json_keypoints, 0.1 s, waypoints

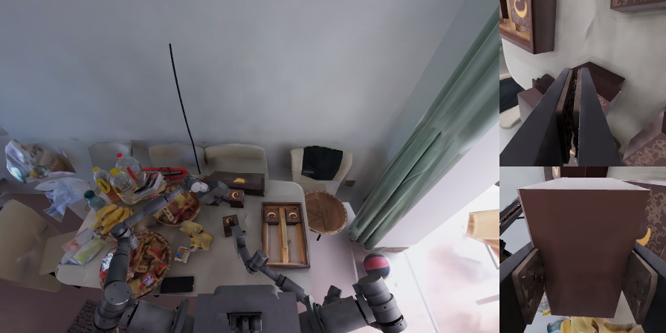R 468 86 121, 87 35 -34, -34 -7 -94, 40. L 613 118 172, 12 -57 -82, -17 80 -58, 1. Camera -129 -16 1303, 66 0 -75, -2 -100 -1
{"right": {"points": [362.9, 44.0, 161.8, 477.8, 88.2, 149.4, 457.6, 83.9, 93.0]}, "left": {"points": [597.7, 185.5, 269.5, 610.7, 126.1, 165.5, 614.4, 109.2, 177.9]}}

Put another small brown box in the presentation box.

{"right": {"points": [362.8, -19.8, 232.1, 475.1, 19.2, 202.9, 454.1, 16.3, 158.9]}, "left": {"points": [596.7, 186.0, 266.4, 608.6, 127.0, 162.0, 612.4, 109.6, 174.6]}}
